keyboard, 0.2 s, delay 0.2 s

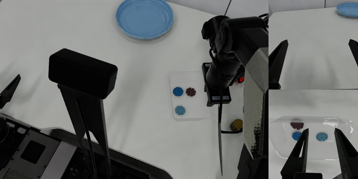R 195 620 324, 0 100 1, 4 1 -100, 42. L -343 574 371, 40 3 91, 91 6 -41, 97. Camera 690, 0 87 49, 100 0 0

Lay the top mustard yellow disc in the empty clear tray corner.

R> d14 f3 s11
